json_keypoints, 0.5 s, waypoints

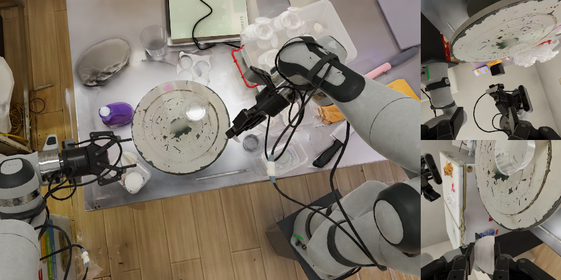R 351 -186 235, -11 85 -52, -4 -52 -85, 28. L 429 81 259, -23 -93 -29, 91 -31 27, 65. Camera 143 -4 1302, 20 -11 -97, -47 -88 0
{"right": {"points": [364.4, -288.2, 296.9, 352.4, -173.7, 255.2, 350.6, -199.0, 214.2]}, "left": {"points": [455.9, 192.1, 293.8, 467.5, 67.4, 270.5, 389.7, 93.7, 247.2]}}

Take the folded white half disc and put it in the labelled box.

{"right": {"points": [286.1, -359.1, 280.7, 268.8, -290.7, 181.0, 265.7, -332.8, 163.2]}, "left": {"points": [457.1, 232.4, 299.5, 434.9, 121.8, 240.5, 390.5, 183.7, 202.5]}}
